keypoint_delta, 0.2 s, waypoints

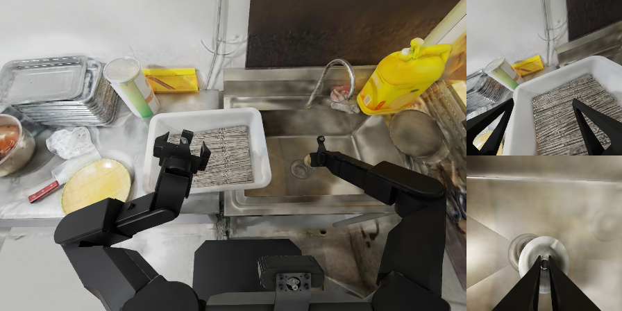R 408 909 412, -2 92 39, 100 -1 6, 12. L -137 513 293, -1 35 94, 94 32 -12, 99. Camera 750, 1 90 43, 100 -1 0

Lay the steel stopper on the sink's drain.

R471510485497502491482502495 L501502499
